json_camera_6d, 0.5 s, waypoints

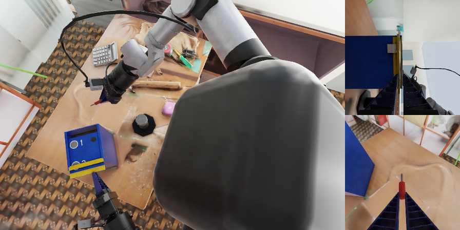R -309 -62 843, -71 47 52, -37 -88 30, 12. L -270 208 676, -58 -78 26, 0 -32 -95, 13. Camera 889, 0 -32 -95
{"right": {"position": [-0.309, -0.062, 0.843], "rotation": [-0.601, -0.019, -0.799, -0.366, -0.882, 0.296], "gripper": 0.012}, "left": {"position": [-0.270, 0.208, 0.676], "rotation": [-0.817, 0.547, -0.184, 0.002, -0.316, -0.949], "gripper": 0.013}}

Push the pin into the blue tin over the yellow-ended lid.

{"right": {"position": [-0.310, -0.057, 0.766], "rotation": [-0.740, 0.150, -0.656, -0.425, -0.860, 0.282], "gripper": 0.000}, "left": {"position": [-0.280, 0.220, 0.674], "rotation": [-0.816, 0.546, -0.189, 0.005, -0.321, -0.947], "gripper": 0.000}}
